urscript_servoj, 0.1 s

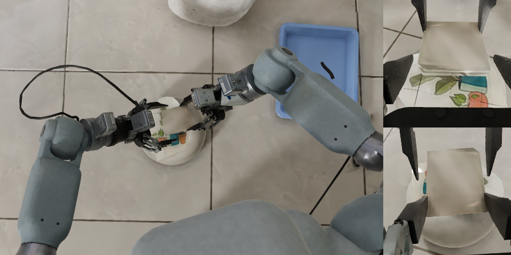R joints -49 55 -8 82 -4 -6 -61, 373 -57 132, 1 69 -72, 100 0 0, 63. L joints 52 -66 1 -73 6 -3 62, 372 -20 124, 0 -82 -57, -100 -1 1, 89. Camera 96 12 1440, 19 -6 -98, -29 -96 0
servoj([-0.8544, 0.9564, -0.1374, 1.4348, -0.0690, -0.0990, -1.0596]) # right
rq_move(97) # right
servoj([0.9114, -1.1562, 0.0137, -1.2798, 0.1014, -0.0513, 1.0879]) # left
rq_move(31) # left

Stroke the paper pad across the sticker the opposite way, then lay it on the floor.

rq_move(200) # right
servoj([0.9018, -1.1424, 0.0405, -1.3660, 0.1614, 0.0652, 1.0821]) # left
rq_move(39) # left
